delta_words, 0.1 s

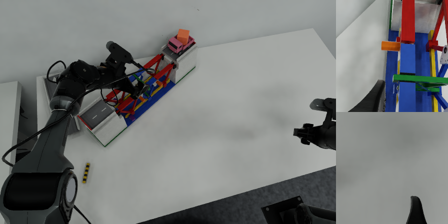R 405 614 220, 7 91 40, 99 0 -17, 44. L -106 593 396, 48 73 48, 74 -5 -67, 100. Camera 740, 0 90 43, 100 0 0

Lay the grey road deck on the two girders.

R right 0 open 1 L left 27 up 40 away 15 tipaway 4 ccw 7 tipleft 2 open 1
